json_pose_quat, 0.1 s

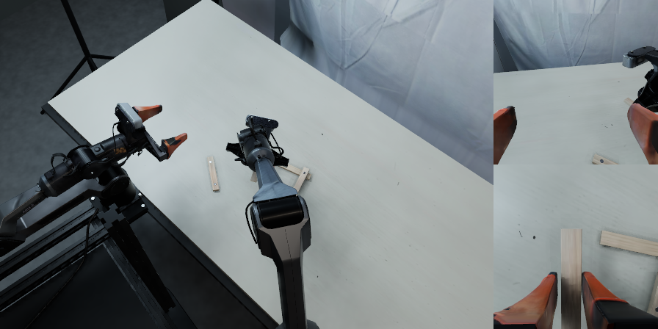R 318 88 66, 30 16 -94, 43 -90 -2, 18. L 181 272 202, 98 -14 -17, -15 -99 -2, 100. Camera -161 -305 1074, 38 35 -86, 68 -73 0
{"right": {"position": [0.318, 0.088, 0.066], "rotation": [0.046, -0.961, -0.218, -0.166], "gripper": 0.018}, "left": {"position": [0.181, 0.272, 0.202], "rotation": [0.042, 0.762, -0.061, 0.643], "gripper": 0.100}}

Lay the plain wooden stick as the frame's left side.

{"right": {"position": [0.358, 0.049, 0.058], "rotation": [0.040, -0.974, -0.122, -0.189], "gripper": 0.004}}
